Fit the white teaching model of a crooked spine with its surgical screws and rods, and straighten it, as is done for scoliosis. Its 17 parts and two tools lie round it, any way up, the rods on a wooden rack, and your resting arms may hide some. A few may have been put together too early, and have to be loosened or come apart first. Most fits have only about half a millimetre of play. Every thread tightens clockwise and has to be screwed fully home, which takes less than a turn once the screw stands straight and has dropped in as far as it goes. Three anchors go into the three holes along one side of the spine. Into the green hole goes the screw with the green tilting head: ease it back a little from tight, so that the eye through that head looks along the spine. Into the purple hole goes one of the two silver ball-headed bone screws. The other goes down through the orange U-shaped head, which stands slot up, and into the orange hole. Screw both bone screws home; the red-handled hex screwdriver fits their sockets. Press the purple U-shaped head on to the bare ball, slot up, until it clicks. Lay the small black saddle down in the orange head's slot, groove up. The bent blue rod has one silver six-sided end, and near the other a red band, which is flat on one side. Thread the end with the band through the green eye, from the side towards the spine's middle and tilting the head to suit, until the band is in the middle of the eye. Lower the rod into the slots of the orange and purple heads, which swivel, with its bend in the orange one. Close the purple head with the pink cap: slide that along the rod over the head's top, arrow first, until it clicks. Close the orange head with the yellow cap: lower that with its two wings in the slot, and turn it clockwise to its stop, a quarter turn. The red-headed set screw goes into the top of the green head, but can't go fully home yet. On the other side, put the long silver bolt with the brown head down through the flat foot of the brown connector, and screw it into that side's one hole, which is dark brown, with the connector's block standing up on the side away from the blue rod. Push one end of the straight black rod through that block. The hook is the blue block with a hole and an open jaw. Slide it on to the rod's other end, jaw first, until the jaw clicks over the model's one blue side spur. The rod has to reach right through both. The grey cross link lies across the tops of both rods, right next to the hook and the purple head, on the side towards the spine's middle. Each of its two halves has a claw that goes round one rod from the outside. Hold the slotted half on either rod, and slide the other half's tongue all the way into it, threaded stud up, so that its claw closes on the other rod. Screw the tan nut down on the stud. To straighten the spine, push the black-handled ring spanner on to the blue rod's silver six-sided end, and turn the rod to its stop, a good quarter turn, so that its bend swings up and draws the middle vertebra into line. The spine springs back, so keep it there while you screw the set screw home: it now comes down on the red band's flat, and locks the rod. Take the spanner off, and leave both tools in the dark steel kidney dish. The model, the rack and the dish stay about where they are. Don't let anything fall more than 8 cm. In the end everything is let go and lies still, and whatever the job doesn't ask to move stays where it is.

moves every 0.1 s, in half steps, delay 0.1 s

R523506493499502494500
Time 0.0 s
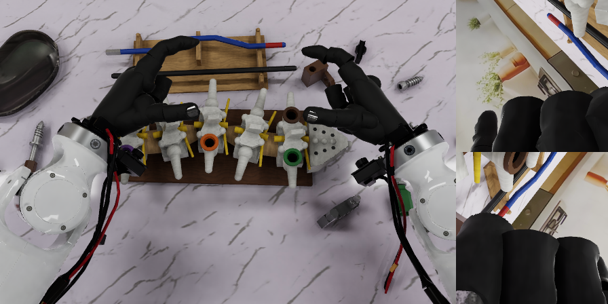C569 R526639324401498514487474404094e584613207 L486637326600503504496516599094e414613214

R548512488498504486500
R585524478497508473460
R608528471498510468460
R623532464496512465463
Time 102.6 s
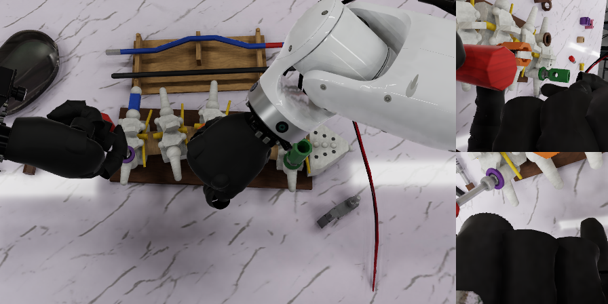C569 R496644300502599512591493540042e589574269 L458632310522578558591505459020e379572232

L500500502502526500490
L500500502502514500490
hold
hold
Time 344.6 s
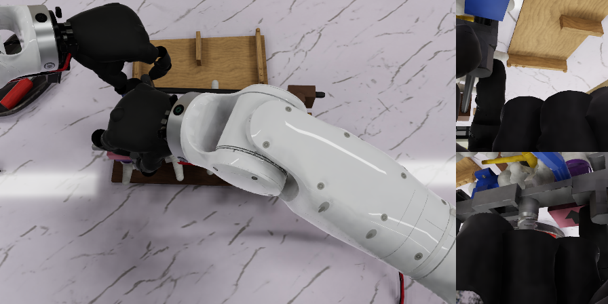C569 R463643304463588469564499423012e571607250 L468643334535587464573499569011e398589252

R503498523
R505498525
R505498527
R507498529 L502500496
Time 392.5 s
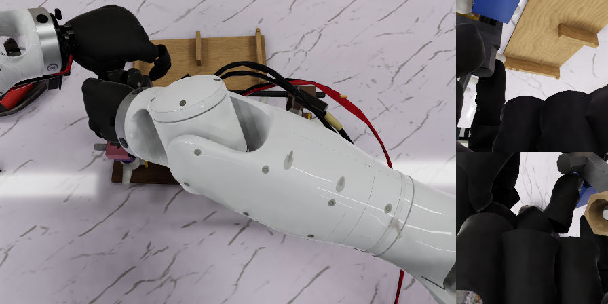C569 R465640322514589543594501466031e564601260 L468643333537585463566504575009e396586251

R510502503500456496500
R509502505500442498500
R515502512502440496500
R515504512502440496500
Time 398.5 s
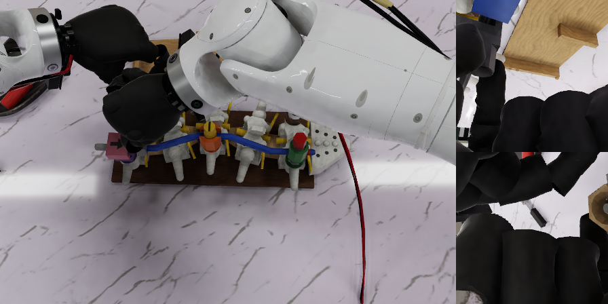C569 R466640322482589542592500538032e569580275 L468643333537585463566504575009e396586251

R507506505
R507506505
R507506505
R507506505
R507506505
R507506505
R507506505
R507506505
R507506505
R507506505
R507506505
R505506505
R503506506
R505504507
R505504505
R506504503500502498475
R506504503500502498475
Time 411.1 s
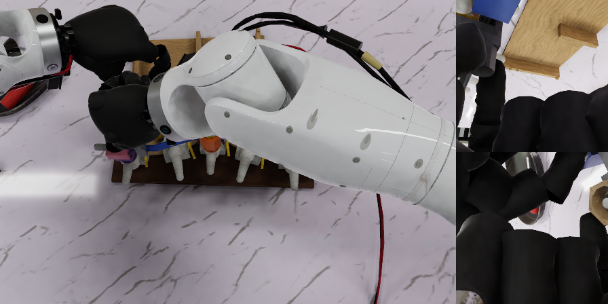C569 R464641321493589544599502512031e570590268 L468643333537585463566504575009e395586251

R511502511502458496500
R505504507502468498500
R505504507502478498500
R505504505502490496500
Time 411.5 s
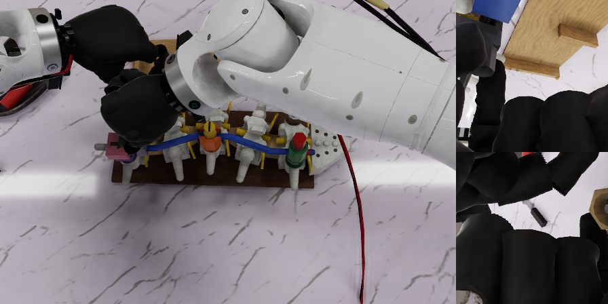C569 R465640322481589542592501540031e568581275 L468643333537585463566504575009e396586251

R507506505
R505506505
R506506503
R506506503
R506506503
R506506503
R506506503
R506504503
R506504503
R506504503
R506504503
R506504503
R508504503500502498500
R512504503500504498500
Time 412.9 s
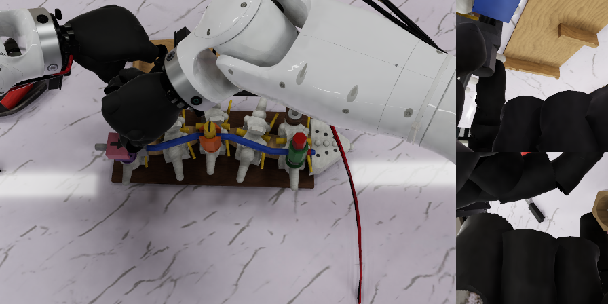C569 R465640322480589542590500543031e568579276 L468643333537585463566504575009e396586251

R512504503
R510504503
R508504503498502500476
R508504503498502500476
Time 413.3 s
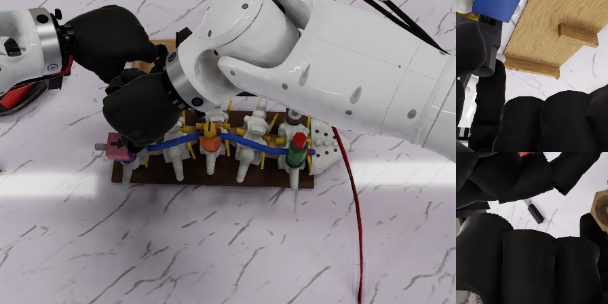C569 R465640322481589542591500542028e568579275 L468643333537585463566504575009e396586251

R507504505500502500489
R505504505500502500491
R505504505500502500491
R505504505500502498491
R505504505500516498490
R505504505500530498490
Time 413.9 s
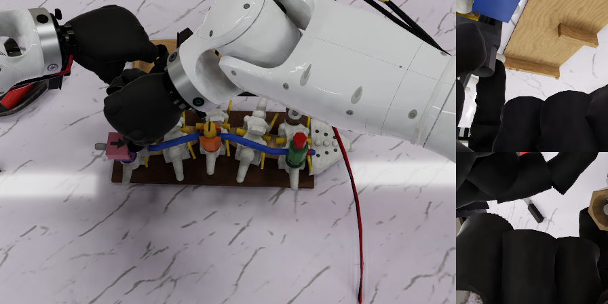C569 R466640322482589542592500540023e569580275 L468643333537585463566504575009e396586251

R506504503500538500490
R504504502500542502490
R504504502500544502490
R504504500500542500490
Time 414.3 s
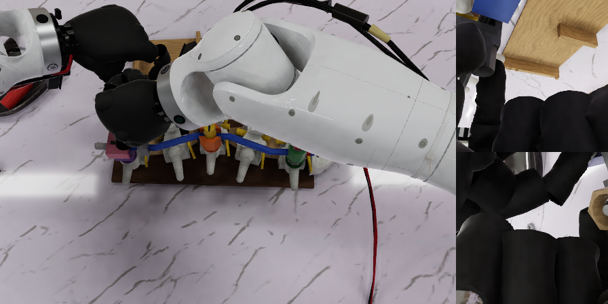C569 R465640322493589546599500515023e571587270 L468643333537585463566504575009e396586251

R504504500498542500490
R504504500498542500490
R504504500498542500490
R504504500498542500490
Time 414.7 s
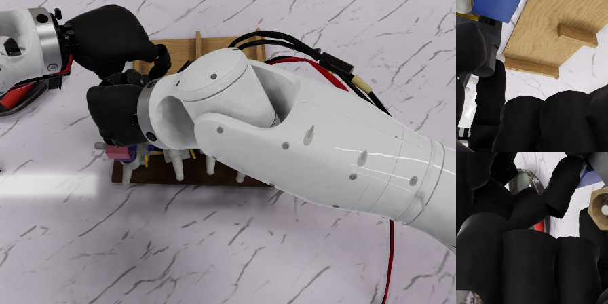C569 R465640322509589545598499482022e567597263 L468643333537585463566504575009e396586251

R504504500500536502490
R504504502500528502490
R506504503498516500490e493506495
R506504503498506500490
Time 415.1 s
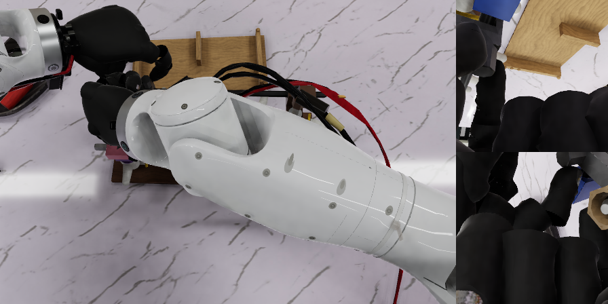C569 R465640322517589543593500465021e563602258 L469643333537585463566504575008e396586251

R505504505
R505504505
R506504503
R506502503
R506502503
R506502503
R506502503
R506502503
R506502503
R506502503
R506502503
R506502503500502500519
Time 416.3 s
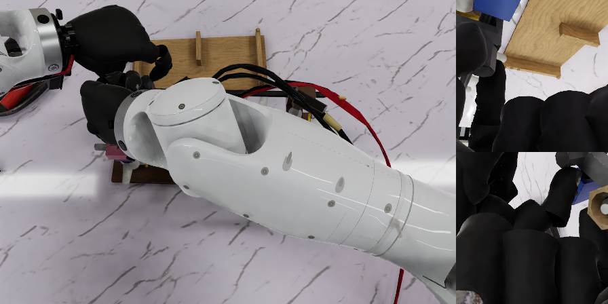C569 R465640322517589543593500464021e563602259 L469643333538585463566504575008e396586251

R506502503500502500519
R506502503500502500511
R494496497
R494496497
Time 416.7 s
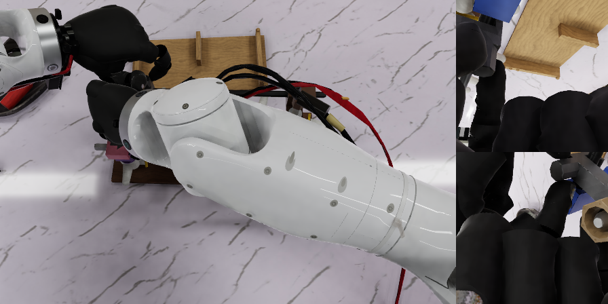C569 R467641323518589542593499462032e564601259 L468643333537585463566504575009e395586251

R494496497
R494496497500482502500
R496496500500464502500
R507498507502442498500
R507500507502428498500
R515500510502432496500
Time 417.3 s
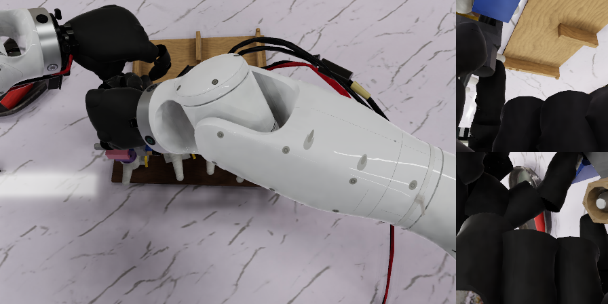C569 R465641321501589545600502495032e569595264 L468643333537585463566504575009e395586251

R513500512502442496500
R509500509502458496500
R507502509502470496500
R507504509500486496500
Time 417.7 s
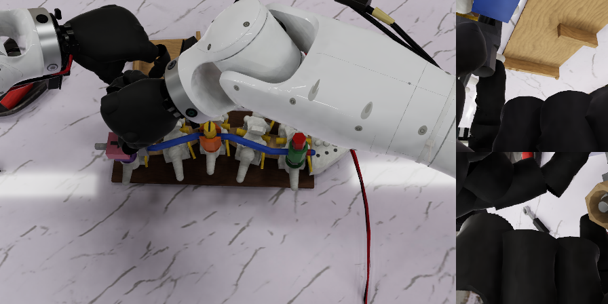C569 R466640321484589543595501533032e571583273 L468643333537585463566504575009e395586251

R507504507
R503504504
R504504502
R504504502
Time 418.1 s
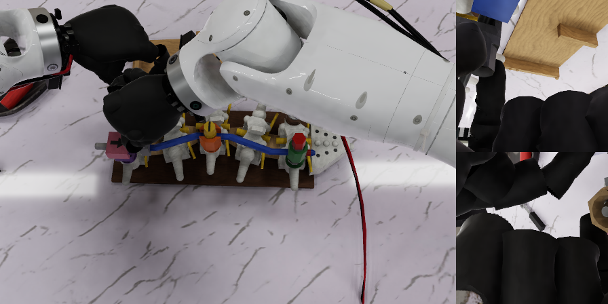C569 R466641322484589542593500536032e569581274 L468643333537585463566504575009e396586251

R504502502
R504502502
R504502502
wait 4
R502502500500500500475
R502502500500500500475
R502500502502500500488
R502500502502500500490
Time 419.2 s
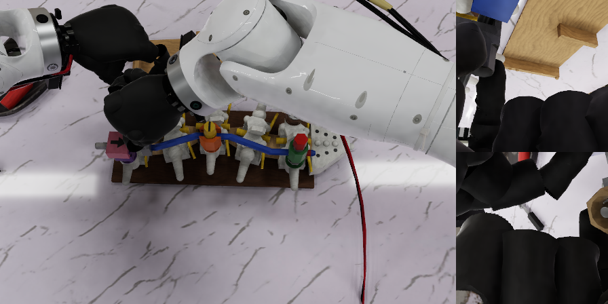C569 R466641322484589542593500536024e569581275 L468643333537585463566504575009e396586251

R500500502502500500490
R500500502500500500490
R500500502500514500490
R500500502500528500490
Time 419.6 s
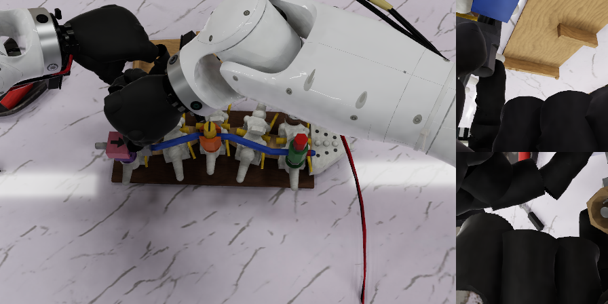C569 R466641322485589543594499535024e570581274 L468643333537585463566504575009e396586251

R500500500502534502490
R498500498502534502490
R498498498500534502490
R497498496498534502490
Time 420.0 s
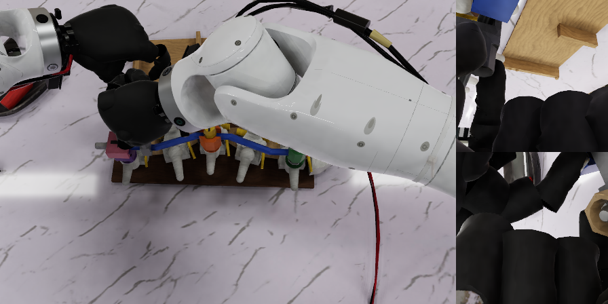C569 R466641323495589546599499512022e571588270 L468643333537585463566504575009e396586251

R497498496498530502490
R495498495500524502490
R494498497500514502490
R496496498
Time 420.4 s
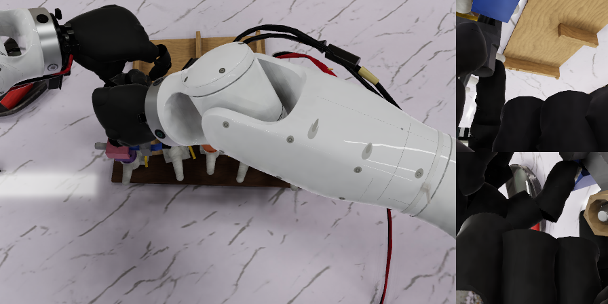C569 R466641323504589546600499492021e570594265 L468643333537585463566504575008e396586251

R496496498
R496496498
R496496498
R496496498
R496496498
R496498498
R496498498
R496498498
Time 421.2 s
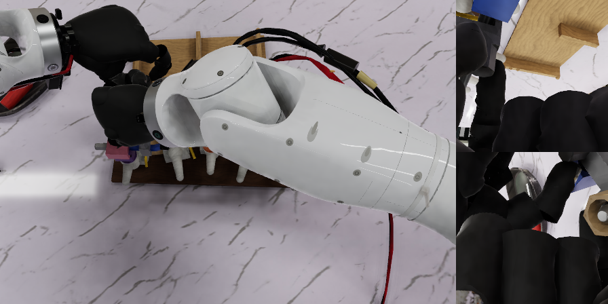C569 R466641323505589546600499491021e570595265 L468643333537585463566504575008e396586251

R496498498
R496498498
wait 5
R498498500500498500520 L500500502500498498522
R498498500500498500520 L500500502500498498522
R498498500500500500510 L500500500500500500511
L504498500
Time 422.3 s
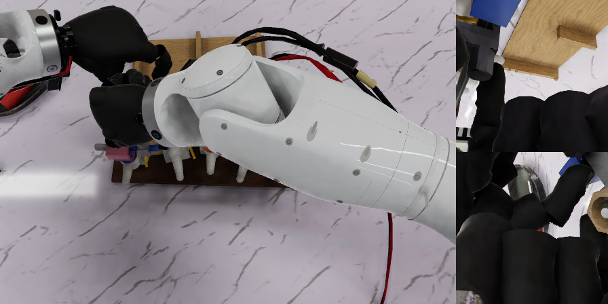C569 R466641322504589546600500491033e569595265 L468644333538585463565504576022e395586251

L504496500
L504498500
hold
hold
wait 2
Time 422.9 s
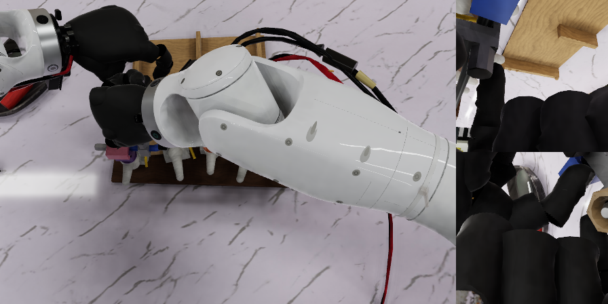C569 R466641322504589546600500491033e570594265 L468643333538585463566504575022e395585250

hold
R503486488 L498482498
R505470476500498500500 L495466495
R517470458500480500500 L482458484500486496524
R533478445500464500500 L469460470501472494524
R541502446502462498510 L453480440497456492513
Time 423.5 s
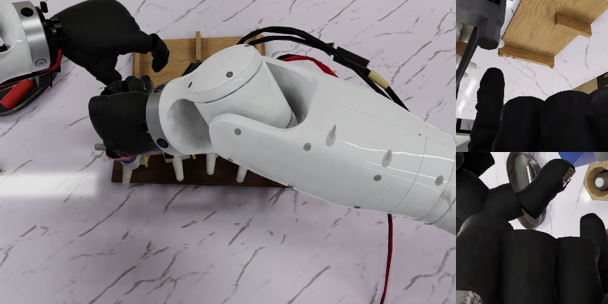C569 R469636314499589545600500504033e575592264 L465636331544584468557502582043e389581244

R533516445502462498510 L445494423497444488500
R522522454500472500505e536468506 L452518412495444489500
R518526468500482498500e522478505 L466532409493448489500
R508514485500490498500 L483540421493458489500
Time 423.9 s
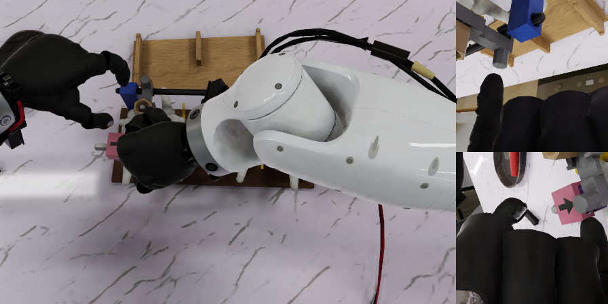C569 R474639306490589545597499523042e584587265 L456635320560579487523498597045e378574228

R500502496 L490546434495466493500
R500498502 L503544460497484496500
L511542477
L507524495
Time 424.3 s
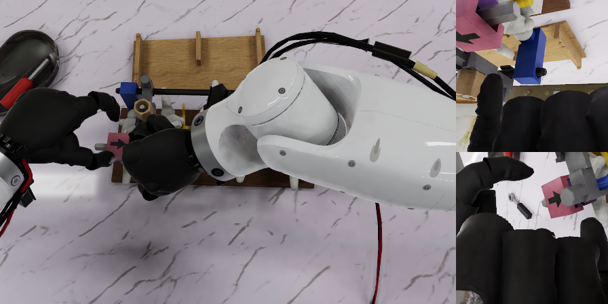C569 R475640305490589544597499525042e584586265 L455643311565576498504499600045e376571222

L500510496
L498502498
L498502498
L498504498
L498504498
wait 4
L502512498
L504522498
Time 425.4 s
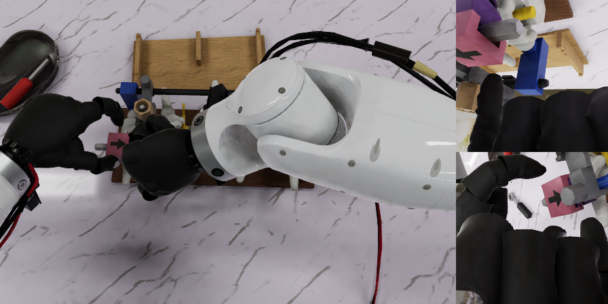C569 R475640305489589544597499526042e584586265 L455645310565576497504500600045e377573222

L506526499498500502500
L506524501
L504514502
L502504502
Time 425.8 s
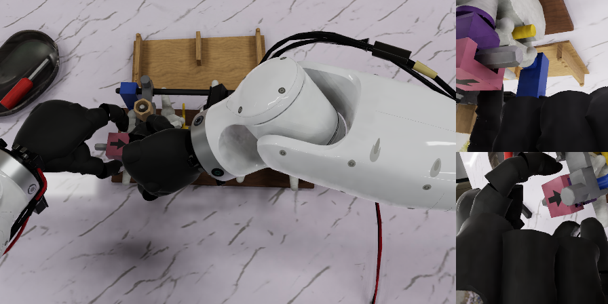C569 R475640305489589544597499526042e584586265 L456650310564576496505501600045e378576222

L502498502500500500472
L502498500500500500472
L502498500500500500490
L502498500500500500490
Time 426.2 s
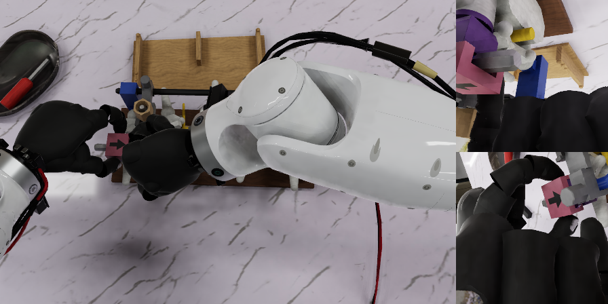C569 R474640305489589544597499526042e584586265 L456650310564576496504501600033e378576222

L502498500500500500490
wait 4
L504500500
L506502501
L508502499
L508502499
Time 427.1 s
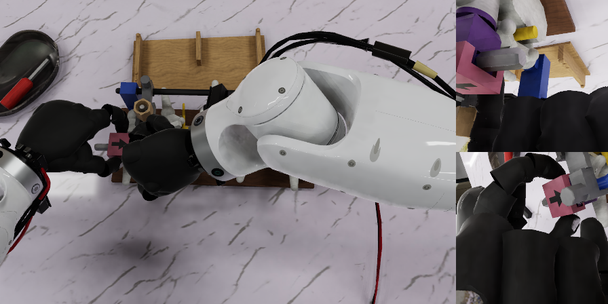C569 R474640305489589544597499526042e584586265 L456650310564577497504501600033e378576222

L506502499
L504502498
L504502498
L504502498
L504502498
L504502498
L504502498
L504502498
L502502498
L502502498
L502502498
L504502498
L504502498
L502502498500502498519
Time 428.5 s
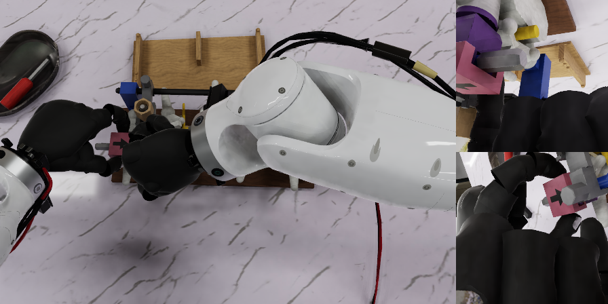C569 R474640305489589544597499526042e584586265 L457650310564577497504501600033e379577222

L502502498500502498519
L502502498500500500511
hold
hold
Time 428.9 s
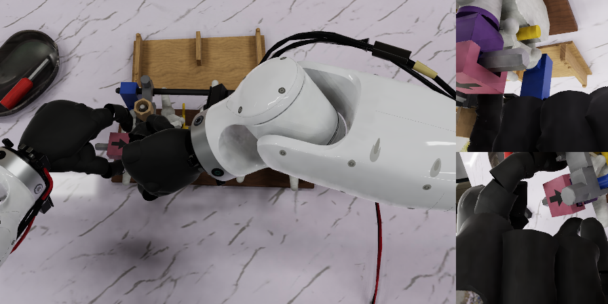C569 R474640305489589544597499526042e584586265 L457650310564577497504501600044e378576222

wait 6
L490480501
L480460500
L453450504505508509500
L435452504508518515500
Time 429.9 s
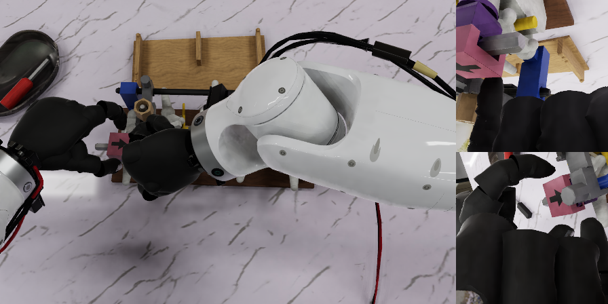C569 R474640305489589544597499526042e584586265 L455646309564577496506501600045e377572222

L400488508513526526481
L380522508516532532481
L362546508514534536491
L364548506514534536500
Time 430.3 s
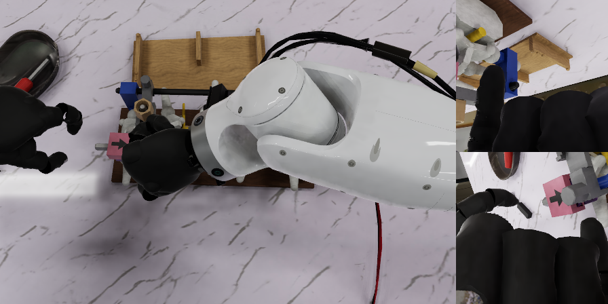C569 R474640305489589544597499526042e584586265 L436645309548587491529494596028e374562221

L364548508516532536500
L366548506516532534500
L372546507514532532500
L374546507514530532500
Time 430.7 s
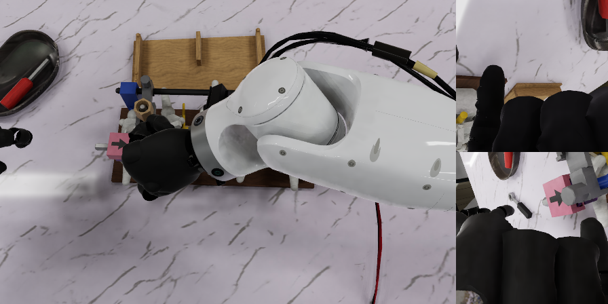C569 R474640305489589544597499526042e584586265 L408656309519598493558495581028e374564222

L392538509513526528500
L409532507509520523500
L435520508508514515500
L453514506507510511500
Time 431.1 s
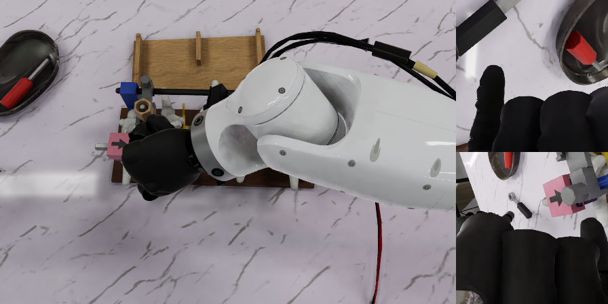C569 R474640305489589544597499526042e584586265 L390663310501600499572500570028e376568224

L475506505503504506500
L489500505
L498498504
hold
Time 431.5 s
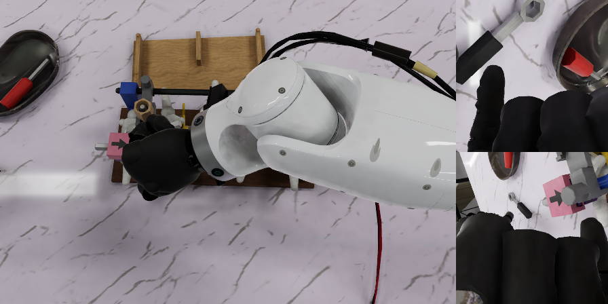C569 R474640305489589544597499526042e584586265 L387664310499600500573501568028e377570226

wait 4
L514508514498500498500
L529516528496502498500
L531522528
L520524520498502500500
L507528509
